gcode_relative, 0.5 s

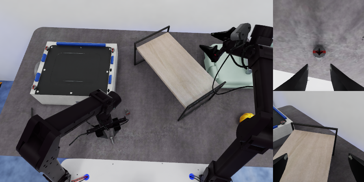R 507 -291 307, 62 70 -35, 74 -67 -3, 88. L 182 113 46, -34 -11 -94, 35 -94 -2, 30. Camera -6 6 861, 45 -1 -89, 0 -100 1

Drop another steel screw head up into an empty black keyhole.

T2 G91 G1 X1.2 Y0.2 Z-17.1 A-0.1 B0.4 C-0.9 S30.0
